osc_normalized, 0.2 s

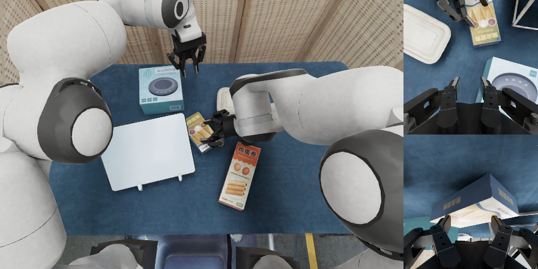R 471 -11 48, 8 75 -66, -99 10 0, 66. L 657 56 162, -25 -12 -96, -45 90 1, 34. Camera 137 -19 826, 38 2 -92, 6 -100 0

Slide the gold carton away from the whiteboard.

[0.041, -0.043, 0.002, -0.034, 0.001, 0.004, -0.56, 0.002, 0.000, -0.001, 0.000, 0.000, 0.000, 0.21]
